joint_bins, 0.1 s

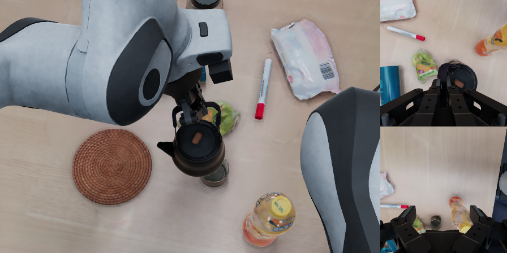R joints 0 -40 1 -153 0 112 46, 332 -249 303, 0 -2 -100, -100 0 0, 85. L joints -12 -10 -15 -141 -25 137 21, 413 -15 230, 1 -28 -96, -97 -24 6, 6. Camera 118 -47 889, 36 6 -93, 15 -99 0

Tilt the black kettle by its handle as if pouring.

128 128 128 128 128 128 128 255 129 126 130 126 128 126 131 0
